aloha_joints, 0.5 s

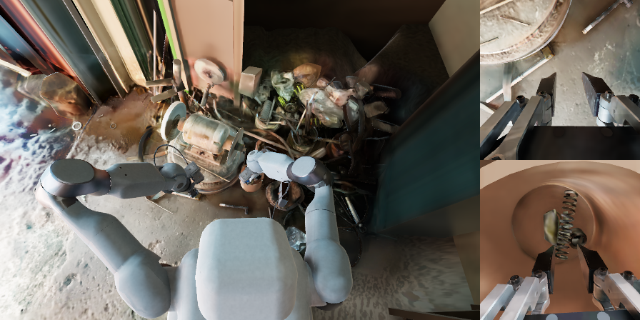R joints 7 82 -103 50 15 -5 -35, 533 -84 57, 13 3 -99, 75 65 12, 27. L joints -47 -47 119 -111 -102 33 -10, 389 190 269, 11 -13 -99, -76 -65 0, 29. Camera 10 18 1503, 39 -3 -92, -3 -100 2
[-0.823, -0.820, 2.070, -1.939, -1.775, 0.570, -0.170, 0.29, 0.127, 1.427, -1.790, 0.875, 0.259, -0.083, -0.618, 0.26]

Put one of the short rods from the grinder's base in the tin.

[-0.788, -0.826, 2.051, -1.920, -1.850, 0.544, -0.241, 0.30, 0.196, 1.386, -1.784, 0.990, 0.264, -0.130, -0.635, 0.26]
